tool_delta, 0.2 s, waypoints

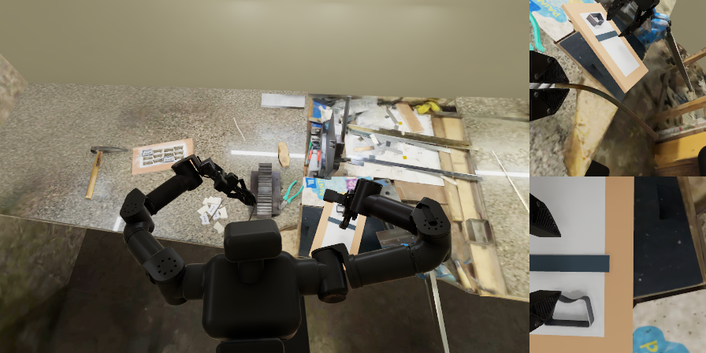R 336 1231 436, -1 100 0, 37 0 93, 61. L -72 1124 481, 72 58 -39, -68 44 -59, 5. Camera 1289, -2 88 47, 100 2 0

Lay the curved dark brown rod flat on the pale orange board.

R500500500500500500501 L553479470525526496495
